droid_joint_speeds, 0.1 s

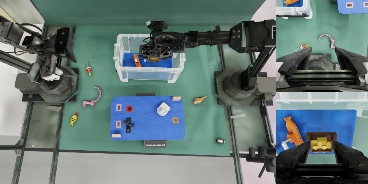R joints -10 18 1 -12 68 84, 122 -38 104, 20 2 -98, -1 -100 -2, 50. L joints -15 -45 28 6 83 -14, -34 274 312, 0 -43 -91, -100 -1 0, 52. Camera -302 24 873, 30 2 -95, 2 -100 -1

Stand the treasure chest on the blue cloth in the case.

[0.00, 0.10, 0.10, -0.02, -0.19, 0.09, 0.90, 0.00, 0.00, 0.00, 0.00, 0.00, 0.00, 0.29]
